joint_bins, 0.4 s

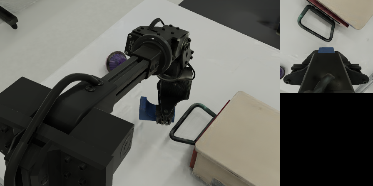R joints 13 13 12 0 66 68, 323 70 114, -2 -1 -100, -83 -56 2, 30. Camera 19 -123 619, 48 39 -79, 63 -77 0

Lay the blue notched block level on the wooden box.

101 125 119 129 140 98 113
